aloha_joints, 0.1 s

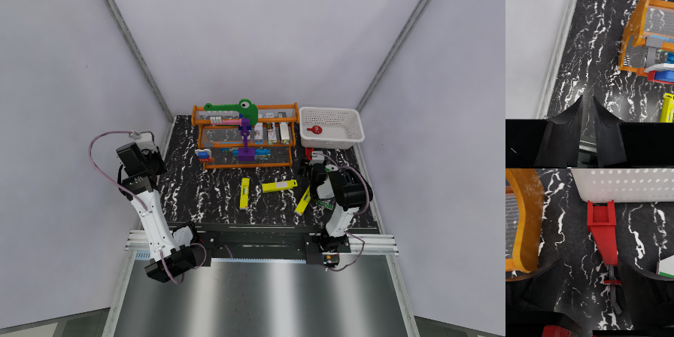R joints 10 106 25 62 10 4, 404 -262 35, 94 -1 -33, -1 -100 0, 78. L joints 28 55 70 -51 12 9, 246 402 297, 80 19 -57, 23 -97 0, 14. Camera -152 17 975, 49 2 -87, 3 -100 -1
[0.482, 0.963, 1.223, -0.890, 0.216, 0.152, 0.17, 0.170, 1.856, 0.433, 1.082, 0.178, 0.061, 0.92]

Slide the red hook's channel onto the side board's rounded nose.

[0.482, 0.963, 1.223, -0.890, 0.216, 0.152, 0.17, 0.133, 1.878, 0.490, 1.103, 0.184, 0.063, 0.92]
